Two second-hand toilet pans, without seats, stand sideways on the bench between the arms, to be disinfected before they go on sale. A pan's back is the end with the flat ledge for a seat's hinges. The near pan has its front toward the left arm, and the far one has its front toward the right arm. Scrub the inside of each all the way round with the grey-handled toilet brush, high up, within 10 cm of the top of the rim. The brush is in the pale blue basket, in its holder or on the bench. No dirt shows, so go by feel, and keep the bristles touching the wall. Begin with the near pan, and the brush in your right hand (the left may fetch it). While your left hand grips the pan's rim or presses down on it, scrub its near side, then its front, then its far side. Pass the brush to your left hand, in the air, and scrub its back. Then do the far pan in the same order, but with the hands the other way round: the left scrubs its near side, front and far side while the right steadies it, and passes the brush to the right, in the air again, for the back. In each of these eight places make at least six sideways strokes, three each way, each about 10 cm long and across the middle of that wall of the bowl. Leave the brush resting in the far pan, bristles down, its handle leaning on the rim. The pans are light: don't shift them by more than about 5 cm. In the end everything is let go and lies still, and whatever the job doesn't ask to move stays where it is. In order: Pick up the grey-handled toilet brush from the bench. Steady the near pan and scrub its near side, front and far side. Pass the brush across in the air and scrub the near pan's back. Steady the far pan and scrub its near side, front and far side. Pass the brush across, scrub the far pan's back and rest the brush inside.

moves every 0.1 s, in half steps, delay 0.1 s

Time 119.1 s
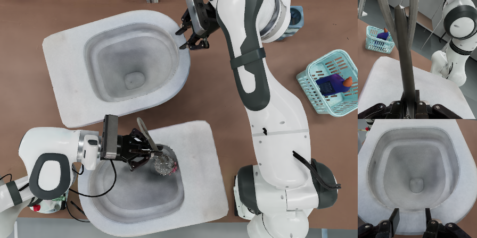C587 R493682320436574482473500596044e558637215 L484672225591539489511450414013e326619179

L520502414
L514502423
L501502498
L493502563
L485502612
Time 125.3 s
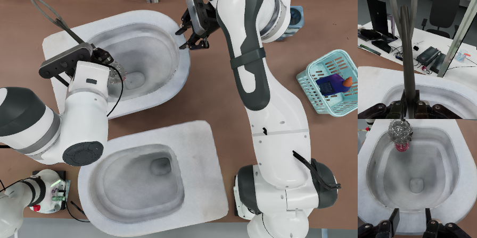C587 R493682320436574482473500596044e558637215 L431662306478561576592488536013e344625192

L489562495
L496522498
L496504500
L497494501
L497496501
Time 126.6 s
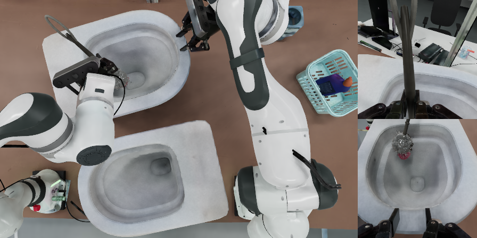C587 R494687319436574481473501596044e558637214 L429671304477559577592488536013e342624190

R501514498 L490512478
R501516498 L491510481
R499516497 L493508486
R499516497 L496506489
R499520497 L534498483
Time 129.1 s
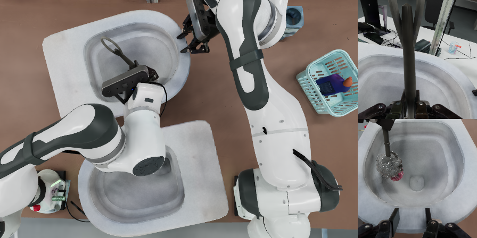C587 R494689319435574482473500596044e558636213 L463671301478559578592487536013e362635198

R499522497 L454500465
R499522497 L400492440
R499522497 L391496445
R499522497 L407512468
R499522497 L425514476
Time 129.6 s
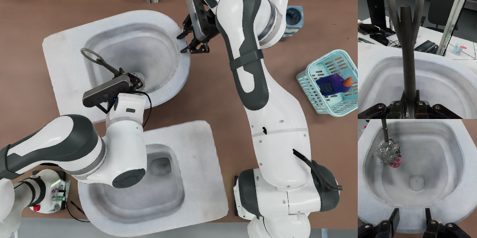C587 R494689319435574482473500596044e558636213 L444670292477559578592488537013e354629193

R499522497 L496506494
R499522497 L560504508
R499522497 L609506527
R499522497 L609504531
R499522497 L591494536
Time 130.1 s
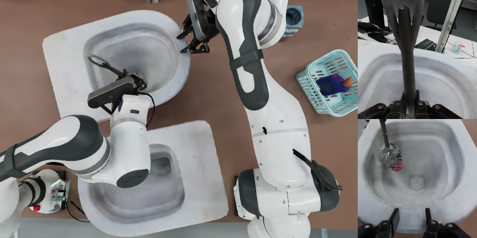C587 R494689319435574482473500596044e558636213 L456672294478559578592487536013e357631195

R499522497 L579492539
R499522497 L515500505
R499522497 L454500465
R499522497 L400494440
R499522497 L391498445
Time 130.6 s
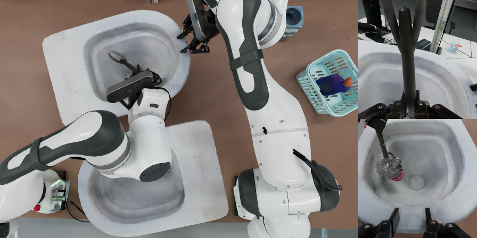C587 R494689319435574482473500596044e558636213 L458670294477559577592488537013e365637197

R499522497 L407514468
R499522497 L424514478
R499522497 L496504494
R499522497 L560502508
R499522497 L610506525
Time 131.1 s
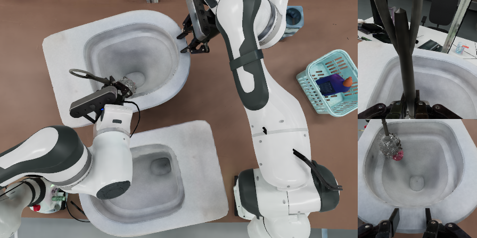C587 R494689319435574482473500596044e558636213 L443670287478559578592487536013e348626189

R499522497 L609506531
R499522497 L593496537
R499522497 L578494541e584580546
R499522497 L514500504e510514516
R499522497 L452502466
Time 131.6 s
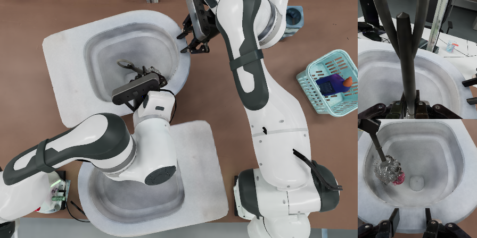C587 R494689319435574482473500596044e558636213 L466672295477559577592488537013e366638197

R499522497 L403494439
R499522497 L394498444
R499522497 L407512468
R499522497 L422514477
R499522497 L494506493
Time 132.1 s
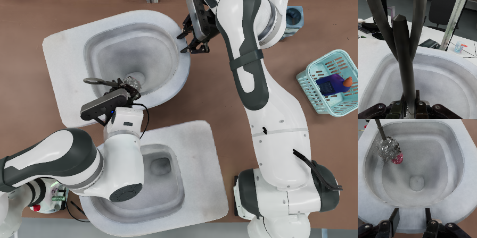C587 R494689319435574482473500596044e558636213 L443670284477559578592488537013e352628191

R499522497 L560506508
R499522497 L609508527
R499522497 L608506533
R499522497 L599494544
R499522497 L591494556
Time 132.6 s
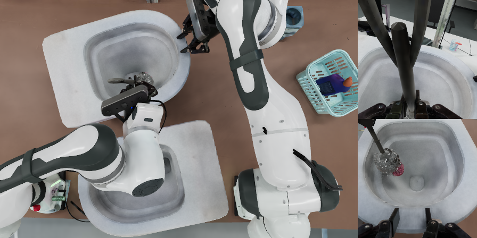C587 R494689319435574482473500596044e558636213 L463671289478559578592487536013e362634197

R499522497 L550500550492510498490
R499522497 L511500534487522499490
R499522497 L482492529480538495490
R499522497 L481498535474546494490
R499522497 L493516548470552493490
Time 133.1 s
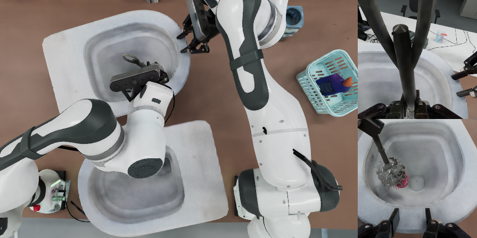C587 R494689319435574482473500596044e558636213 L468670300497569573598489515013e363638204

R499522497 L499514548471552495490
R499522497 L503508541471552495490
R499522497 L507510536471552495490
R499522497 L513512539472552494490
R499522497 L514514540472552494490
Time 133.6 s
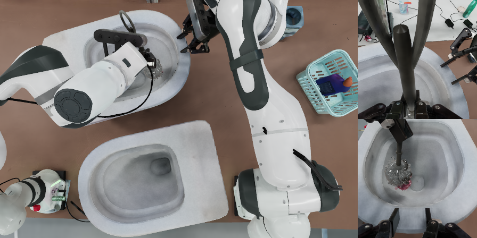C587 R494689319435574482473500596044e558636213 L468673312528583548595484472013e351635211

R499522497 L519506520483552490490
R499522497 L514498507493552486490
R499522497 L506492483511548476490
R499522497 L498492471521546470490
R499522497 L487496465529544467490
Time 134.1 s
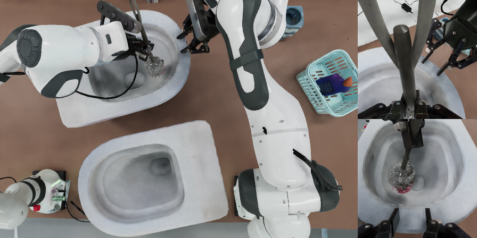C587 R494689319435574482473500596044e558636213 L472672312557576529569474433013e344636218

R499522497 L484498464526544468490
R499522497 L491494482514526480490e469484486
R499522497 L495496496503508493490e495494491
R499522497 L506490496
R499522497 L504492497
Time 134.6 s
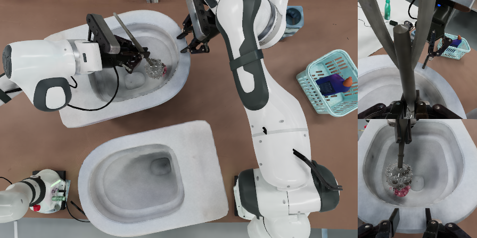C587 R494689319435574482473500596044e558636213 L470672308572564525551475418013e335630213

R499522497 L494500508
R499522497 L498496504
R499522497 L503496499
R499522497
R499522497
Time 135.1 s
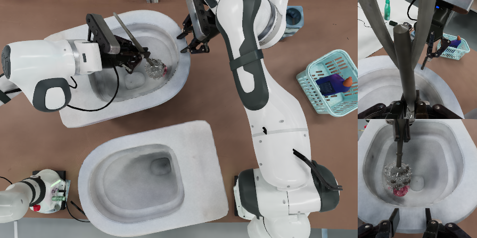C587 R494689319435574482473500596044e558636213 L470672308572564525551474418013e332630214

R499522497
R499522497
R499522497
R499522497
R499522497 L493500490510518487490
R499522497 L488500479523536475490
R499522497 L480506482522536473490
R499522497 L485506484516528479490
R499522497 L534492516510514489490
R499522497 L572492549
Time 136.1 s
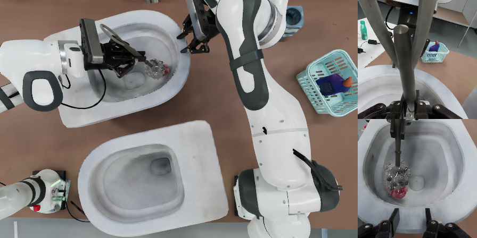C587 R494689319435574482473500596044e558636213 L468672306587548514525481405013e325635222

R499522497 L566492581
R499522497 L524498600
R499522497 L459508602
R499522497 L448500577
R499522497 L456494546
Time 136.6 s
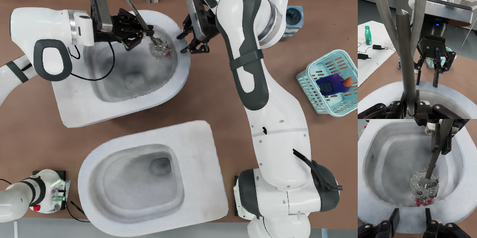C587 R494689319435574482473500596044e558636213 L471671328587548515526481405013e333645233

R499522497 L464498539
R499522497 L507502499
R499522497 L543502465
R499522497 L567498436
R499522497 L563500441
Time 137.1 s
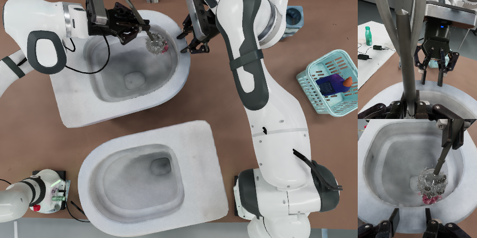C587 R494689319435574482473500596044e558636213 L475670325587547513525481405013e332644232

R499522497 L532504431
R499522497 L515502416
R499522497 L477504417
R499522497 L454502432
R499522497 L483504494
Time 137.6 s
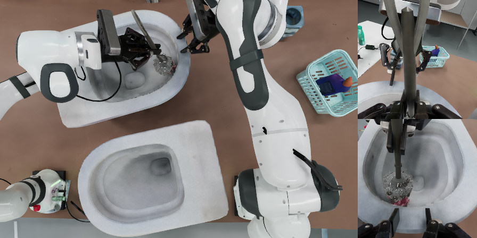C587 R494689319435574482473500596044e558636213 L478670308587548514526481405013e333639226

R499522497 L531504539
R499522497 L546502581
R499522497 L517504601
R499522497 L463500598
R499522497 L450496574
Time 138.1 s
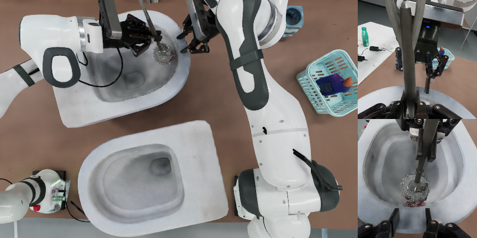C587 R494689319435574482473500596044e558636213 L477671326587548514526481405013e336645232

R499522497 L456498548
R499522497 L464500539
R499522497 L508500497
R499522497 L541500464
R499522497 L568500439
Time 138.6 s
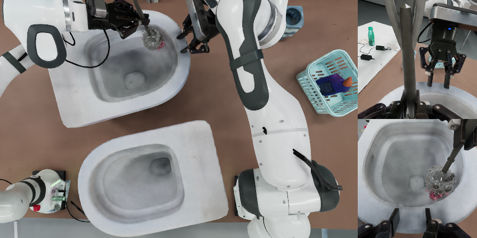C587 R494689319435574482473500596044e558636213 L472670332587548514525481405013e335648235

R499522497 L565500442
R499522497 L535504430
R499522497 L513502416
R499522497 L475504416
R499522497 L454502432
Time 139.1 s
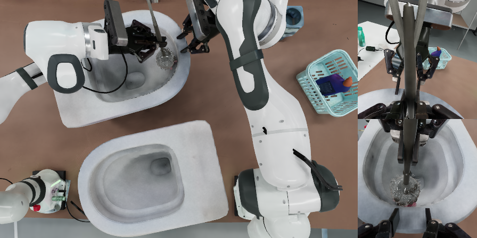C587 R494689319435574482473500596044e558636213 L483670311587548514526481405013e338643230

R499522497 L483504494e492484483
R499522497 L531504539e542526519
R499522497 L547500579
R499522497 L519504602
R499522497 L463500602
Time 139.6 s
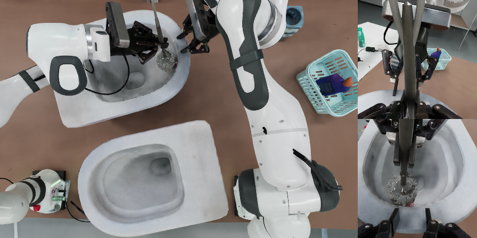C587 R494689319435574482473500596044e558636213 L484670318587547514526481405013e339643229

R499522497 L450496574
R499522497 L455496545
R499522497 L463502538
R499522497 L507500499
R499522497 L544500463
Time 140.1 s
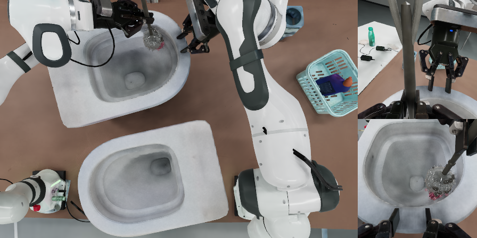C587 R494689319435574482473500596044e558636213 L474671334587548514526481405013e339649235

R499522497 L570498436
R499522497 L565500442
R499522497 L534504432
R499522497 L513502416
R499522497 L475502416
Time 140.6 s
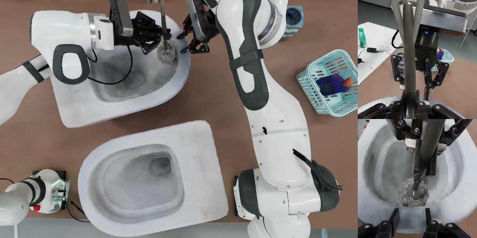C587 R494689319435574482473500596044e558636213 L487670319587547514525481405013e343647232

R499522497 L453502431
R499522497 L483506494
R499522497 L531506539
R499522497 L548502582
R499522497 L519504602
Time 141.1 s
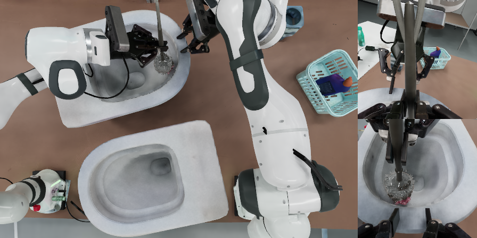C587 R494689319435574482473500596044e558636213 L488671316587547514526481405013e339643229

R499522497 L463496598
R499522497 L447496575
R499522497 L456500548
R499522497 L467502538
R499522497 L511500496
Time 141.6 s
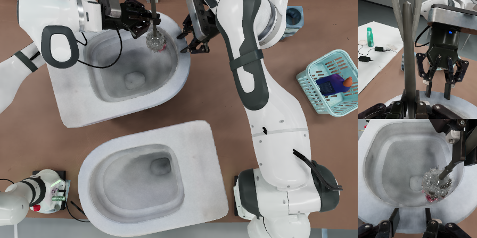C587 R494689319435574482473500596044e558636213 L478671334586548515526481405013e343652236

R499522497 L542498462
R499522497 L566500438
R499522497 L563500441
R499522497 L534504432
R499522497 L513502416
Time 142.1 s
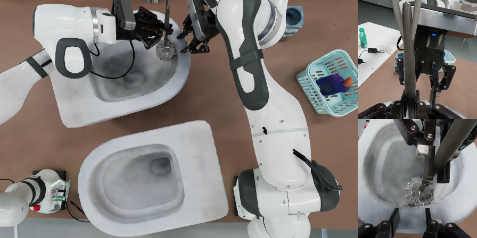C587 R494689319435574482473500596044e558636213 L490670324587547513525481405013e346651234

R499522497 L477502417
R499522497 L453504431
R499522497 L484506492
R499522497 L531504539
R499522497 L545502583
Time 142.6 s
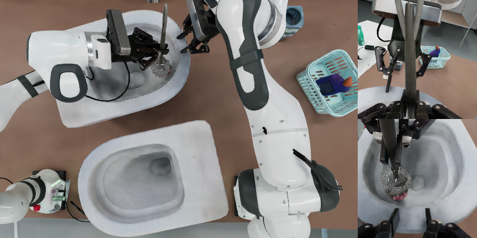C587 R494689319435574482473500596044e558636213 L488670313587548514526481405013e340643228

R499522497 L519506602
R499522497 L466498597
R499522497 L448494573
R499522497 L449498553
R499522497 L451502548
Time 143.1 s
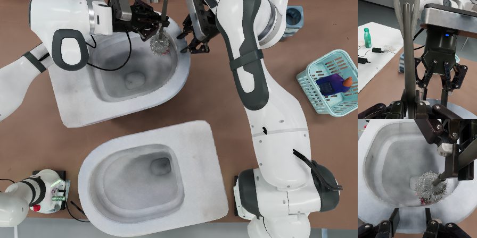C587 R494689319435574482473500596044e558636213 L484671333586548515526482405013e347654236

R499522497 L473502525498490504490
R499522497 L491500505499478506490
R499522497 L496502494504460515490
R499522497 L489506495502450519490
R499522497 L487506499502466514490
